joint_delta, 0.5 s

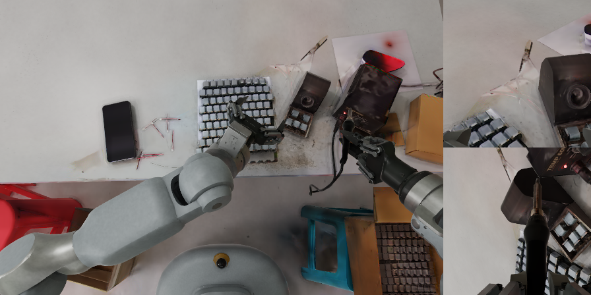R joints -79 50 45 125 149 -5 65, 461 -267 189, 67 37 -64, -66 -10 -75, 19. L joints 30 -66 32 -99 -63 38 -35, 556 -117 111, 67 -49 -57, -59 -81 0, 102. Camera 302 2 852, 21 -1 -98, -3 -100 1

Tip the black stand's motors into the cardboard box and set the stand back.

R446486617483539423515481 L470410557537425496364500
